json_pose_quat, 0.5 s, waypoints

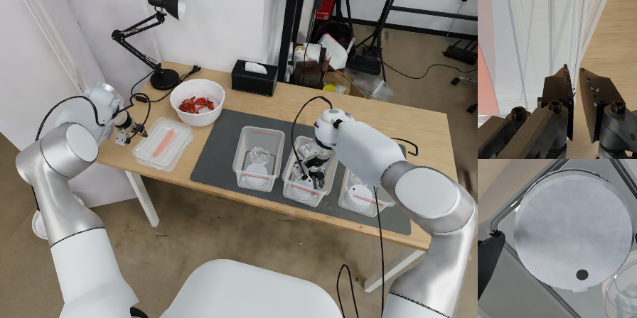R 589 -82 44, -6 5 -100, 73 69 -1, 90. L 650 567 58, 39 -5 -92, 12 99 0, 11. Camera 37 7 924, 56 16 -81, 26 -97 -1
{"right": {"position": [0.589, -0.082, 0.044], "rotation": [0.040, -0.395, -0.918, -0.011], "gripper": 0.090}, "left": {"position": [0.650, 0.567, 0.058], "rotation": [0.200, 0.060, 0.978, -0.014], "gripper": 0.011}}

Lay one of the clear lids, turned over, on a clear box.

{"right": {"position": [0.590, -0.083, 0.154], "rotation": [0.048, -0.408, -0.911, -0.040], "gripper": 0.089}, "left": {"position": [0.650, 0.569, 0.068], "rotation": [0.198, 0.065, 0.978, -0.011], "gripper": 0.000}}
